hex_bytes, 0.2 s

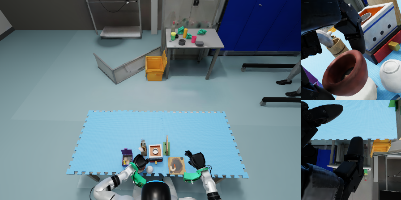R 219 994 323, -26 85 45, -43 -52 74, 40, tips -4 58 135, -5 106 134, -43 38 56. L -95 1093 303, -12 97 21, -88 0 -48, 68, tips 6 -46 136, 3 -123 138, -38 -38 67. Camera 1182, -2 77 64, 100 3 0

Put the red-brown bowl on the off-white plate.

80080080080080080092B80080080080080080080080080080783E8E48027DF7FBC59800800800800800800800800800
